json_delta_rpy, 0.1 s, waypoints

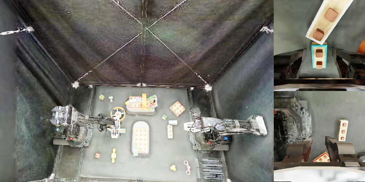R 1 -333 201, -1 0 -100, 0 100 0, 27. L 29 168 16, -1 -9 -100, 100 0 -1, 52. Camera -219 19 1228, 44 2 -90, 3 -100 0

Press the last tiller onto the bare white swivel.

{"right": {"position": {"x": -0.7, "y": 0.6, "z": -0.2}, "rotation": {"roll": 0.0, "pitch": -0.2, "yaw": 0.0}, "grip": 0.50}, "left": {"position": {"x": -0.2, "y": 0.3, "z": 0.7}, "rotation": {"roll": 0.1, "pitch": -0.4, "yaw": 0.0}, "grip": 0.19}}
